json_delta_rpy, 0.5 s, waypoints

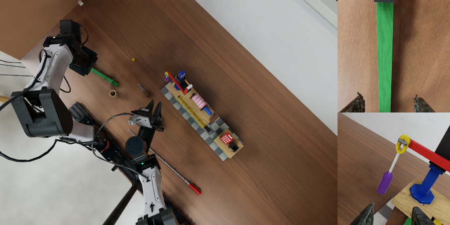R 274 171 170, 87 47 -14, 49 -81 30, 29. L 193 492 86, 2 7 -100, 96 28 4, 37. Camera 236 56 911, 7 8 -99, 72 -69 -1

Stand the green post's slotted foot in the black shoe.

{"right": {"position": {"x": 0.0, "y": 0.1, "z": 0.1}, "grip": 0.32}, "left": {"position": {"x": -6.7, "y": 5.6, "z": -6.1}, "rotation": {"roll": 1.0, "pitch": 3.0, "yaw": -0.7}, "grip": 0.41}}
